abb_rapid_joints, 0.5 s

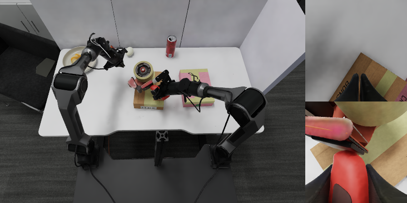R joints 42 94 -49 58 12 -58, 285 -8 139, 37 58 -73, 73 -66 -16, 33. L joints -12 111 -88 -20 54 -33, 438 169 148, 24 -34 -91, 50 -76 41, 0. Camera -187 14 934, 46 -1 -89, 0 -100 1
T_ROB_R: MoveAbsJ [42.1,94.3,-49.3,58.1,12.2,-57.6], vmax, fine, tool0;
T_ROB_R: g_MoveTo 33.2;
T_ROB_L: MoveAbsJ [-12.0,111.2,-88.2,-20.2,53.6,-33.0], vmax, fine, tool0;
T_ROB_L: g_MoveTo 0.0;

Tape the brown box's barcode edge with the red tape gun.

T_ROB_R: MoveAbsJ [51.3,92.4,-44.4,52.2,-9.4,-67.0], vmax, fine, tool0;
T_ROB_R: g_MoveTo 0.0;
